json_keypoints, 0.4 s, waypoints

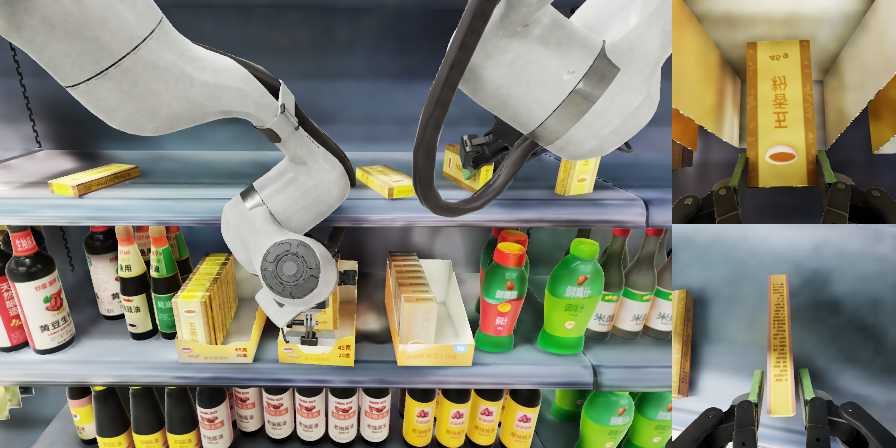R 563 -200 358, 73 15 -67, 21 -98 0, 30. L 621 60 123, 85 -7 -52, 6 100 -2, 56. Camera -74 27 520, 93 1 -37, 1 -100 0
{"right": {"points": [475.8, -218.9, 437.9, 558.3, -175.9, 357.9, 568.7, -225.0, 358.1]}, "left": {"points": [518.7, 67.8, 185.4, 623.0, 97.8, 121.7, 618.2, 21.9, 123.4]}}

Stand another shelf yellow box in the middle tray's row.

{"right": {"points": [476.1, -218.5, 437.8, 561.0, -188.8, 357.6, 565.7, -210.6, 357.6]}, "left": {"points": [518.7, 67.6, 181.4, 622.7, 91.8, 118.3, 618.3, 29.2, 118.3]}}
